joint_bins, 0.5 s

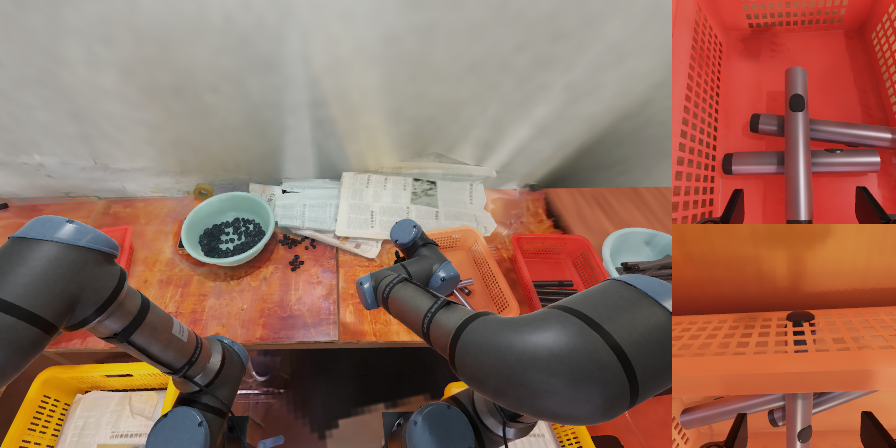R joints -70 -90 -134 -55 58 -72, 414 -392 73, 5 -54 -84, 100 8 1, 77. L joints -14 -108 -120 -30 62 64, 388 712 70, 51 7 -86, 14 -99 0, 76. Camera -92 -52 964, 64 -1 -77, -2 -100 0

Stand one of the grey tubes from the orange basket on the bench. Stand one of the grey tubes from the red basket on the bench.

122 119 126 142 129 123 126 125 119 129 138 129 124 126
